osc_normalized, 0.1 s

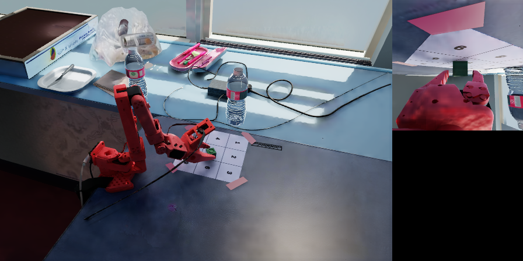R 177 124 21, 71 47 -52, -56 83 -1, 35. Camera 288 -372 529, -22 73 -65, 95 30 1

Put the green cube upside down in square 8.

[-0.004, -0.003, -0.010, 0.026, -0.039, 0.000, 0.38]
